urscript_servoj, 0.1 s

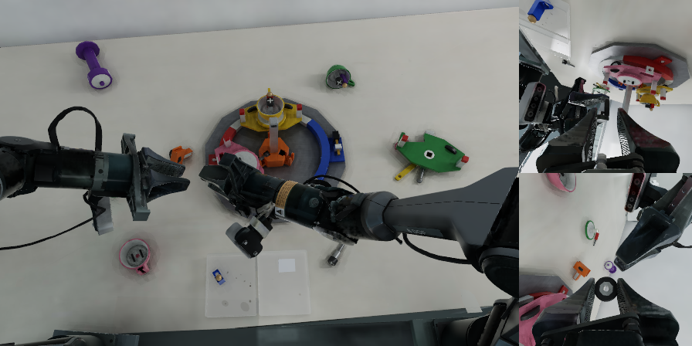R joints 51 108 -41 -12 -43 -84, 264 89 138, 45 84 -31, 14 28 95, 29. L joints 11 95 -41 -69 64 -65, 263 142 151, 13 -82 -56, 92 30 -24, 27. Camera 2 0 695, 43 2 -90, -4 -100 -4
servoj([0.8980, 1.8830, -0.7190, -0.2175, -0.7465, -1.4614]) # right
rq_move(182) # right
servoj([0.1926, 1.6608, -0.7073, -1.2075, 1.1173, -1.1297]) # left
rq_move(186) # left

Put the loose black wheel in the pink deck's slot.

rq_move(255) # right
servoj([0.1486, 1.6837, -0.6992, -1.2506, 1.0824, -1.1078]) # left
rq_move(183) # left
